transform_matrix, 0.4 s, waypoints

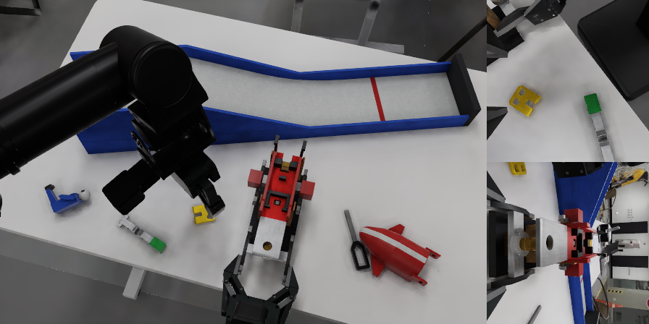R 361 43 37, 96 10 -26, 10 -99 0, 80. L 423 171 83, -9 -22 -97, 50 84 -23, 52. Camera 151 7 853, 42 15 -90, 33 -94 0
right matrix: 0.263 0.101 0.960 0.361 0.030 -0.995 0.096 0.043 0.964 0.004 -0.264 0.037; gripper: 0.080
left matrix: -0.864 0.496 -0.088 0.423 0.503 0.836 -0.220 0.171 -0.036 -0.235 -0.971 0.083; gripper: 0.052

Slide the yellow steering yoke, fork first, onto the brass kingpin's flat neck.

right matrix: 0.264 0.097 0.960 0.361 0.030 -0.995 0.093 0.042 0.964 0.005 -0.266 0.036; gripper: 0.039
left matrix: -0.542 0.840 -0.009 0.422 0.840 0.542 -0.016 0.183 -0.009 -0.016 -1.000 0.060; gripper: 0.054
